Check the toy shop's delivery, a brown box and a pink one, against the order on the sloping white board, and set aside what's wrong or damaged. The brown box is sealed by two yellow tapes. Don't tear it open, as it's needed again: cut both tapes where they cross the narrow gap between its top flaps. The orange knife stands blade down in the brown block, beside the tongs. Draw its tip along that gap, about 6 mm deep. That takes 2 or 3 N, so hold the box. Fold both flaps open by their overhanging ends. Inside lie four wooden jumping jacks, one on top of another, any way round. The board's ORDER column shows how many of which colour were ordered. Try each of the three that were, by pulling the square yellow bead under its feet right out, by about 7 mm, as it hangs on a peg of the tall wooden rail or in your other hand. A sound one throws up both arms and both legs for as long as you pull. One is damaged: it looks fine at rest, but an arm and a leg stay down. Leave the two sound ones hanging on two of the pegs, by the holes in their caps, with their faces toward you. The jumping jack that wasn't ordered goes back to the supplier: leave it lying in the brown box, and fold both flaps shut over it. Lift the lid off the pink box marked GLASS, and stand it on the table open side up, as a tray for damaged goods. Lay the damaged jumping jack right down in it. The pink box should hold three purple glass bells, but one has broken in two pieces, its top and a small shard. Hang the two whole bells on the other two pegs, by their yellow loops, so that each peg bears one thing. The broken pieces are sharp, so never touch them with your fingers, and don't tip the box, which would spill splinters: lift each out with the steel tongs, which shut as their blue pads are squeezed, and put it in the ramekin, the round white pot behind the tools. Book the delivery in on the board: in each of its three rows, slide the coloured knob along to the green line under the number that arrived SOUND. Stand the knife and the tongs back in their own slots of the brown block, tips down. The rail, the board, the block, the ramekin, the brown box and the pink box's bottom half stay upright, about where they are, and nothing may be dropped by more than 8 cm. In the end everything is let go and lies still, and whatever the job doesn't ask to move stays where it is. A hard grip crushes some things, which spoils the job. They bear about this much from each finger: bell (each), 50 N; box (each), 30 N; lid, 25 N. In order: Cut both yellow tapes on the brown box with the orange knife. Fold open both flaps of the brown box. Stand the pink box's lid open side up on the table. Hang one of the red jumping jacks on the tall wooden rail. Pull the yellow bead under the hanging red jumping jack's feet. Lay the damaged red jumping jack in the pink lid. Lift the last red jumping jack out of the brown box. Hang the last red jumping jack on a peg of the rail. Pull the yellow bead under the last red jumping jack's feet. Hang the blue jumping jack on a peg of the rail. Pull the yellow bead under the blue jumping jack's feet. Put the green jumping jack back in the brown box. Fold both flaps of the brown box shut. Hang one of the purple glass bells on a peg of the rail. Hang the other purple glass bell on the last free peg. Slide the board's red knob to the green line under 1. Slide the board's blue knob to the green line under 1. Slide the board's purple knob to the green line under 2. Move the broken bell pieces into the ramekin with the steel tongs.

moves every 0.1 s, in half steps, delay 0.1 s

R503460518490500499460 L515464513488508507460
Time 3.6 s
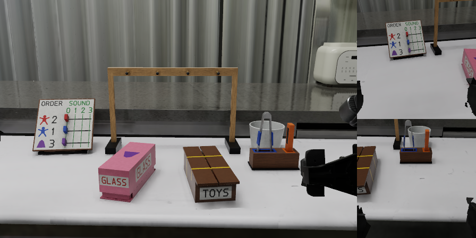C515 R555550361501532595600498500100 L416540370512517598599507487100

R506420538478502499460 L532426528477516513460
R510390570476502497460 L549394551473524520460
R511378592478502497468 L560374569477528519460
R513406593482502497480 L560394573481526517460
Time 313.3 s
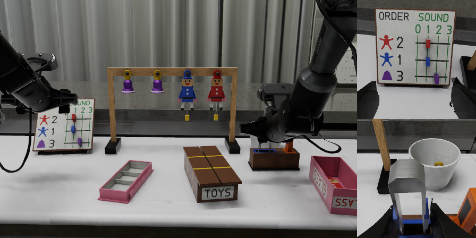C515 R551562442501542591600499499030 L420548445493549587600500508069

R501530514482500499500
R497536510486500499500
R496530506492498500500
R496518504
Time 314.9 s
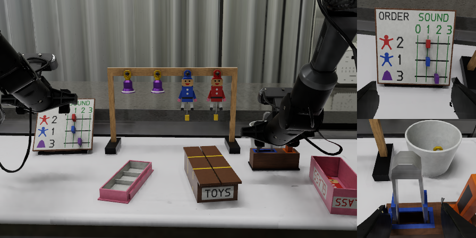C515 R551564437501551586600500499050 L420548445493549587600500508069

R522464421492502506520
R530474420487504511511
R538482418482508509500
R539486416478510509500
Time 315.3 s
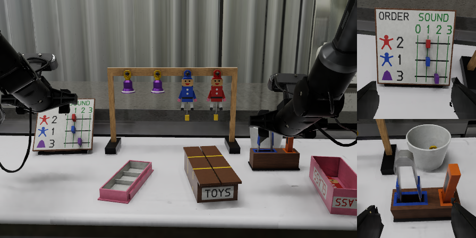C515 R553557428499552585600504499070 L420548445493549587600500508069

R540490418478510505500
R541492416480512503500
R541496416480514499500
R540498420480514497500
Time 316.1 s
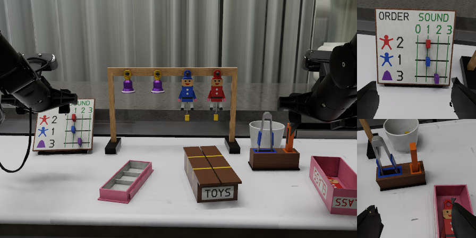C515 R563547407507560580599504488070 L420548445493549587600500508069

R520520459486510497500
R516522465486510497500
R514524469488510497500
R514526471488510497500
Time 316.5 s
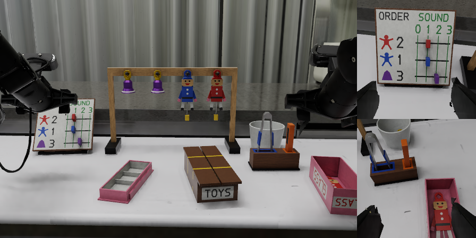C515 R565544402511561579599502485070 L420548445493549587600500508069

R514526471488508497500
R512528471486508497500
R513528473486506497500
R511532479486506499500
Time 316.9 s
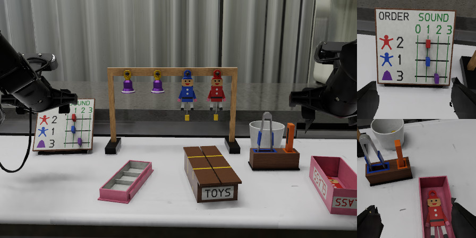C515 R567543400514560579598502481070 L420548445493549587600500508069

R509534483486504499500
R507536486486502499500
R505536486486502499500
R505536486486502499500
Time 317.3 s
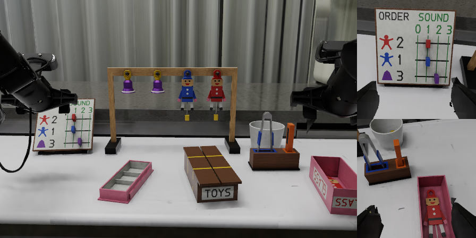C515 R567543399515560579598501481070 L420548445493549587600500508069

R507534488486504499500
R505530490488504499500
R504522494490502501500
R502516496494500500500
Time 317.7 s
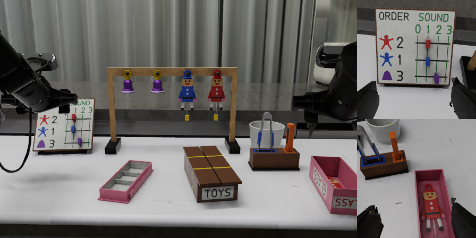C515 R568545398516563576598500480070 L420548445493549587600500508069

R500508498
R500504500
hold
hold
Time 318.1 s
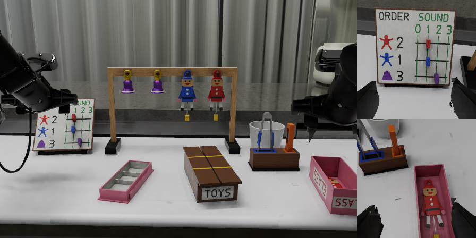C515 R568547397516565575598499480070 L420548445493549587600500508069

hold
hold
hold
hold
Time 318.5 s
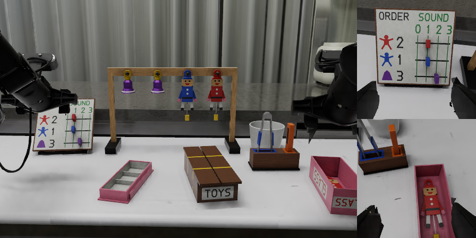C515 R568547397515565575598499480070 L420548445493549587600500508069

hold
hold
hold
hold
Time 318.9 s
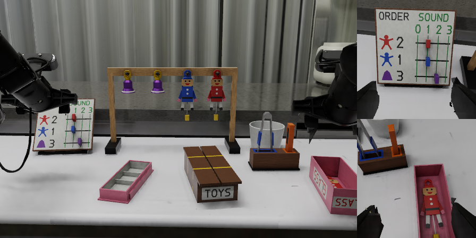C515 R568547397516565574598499480070 L420548445493549587600500508069

hold
hold
hold
hold
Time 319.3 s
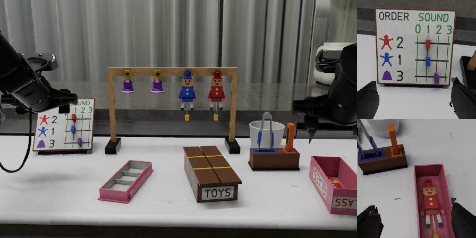C515 R568547397516565574598499480070 L420548445493549587600500508069

done
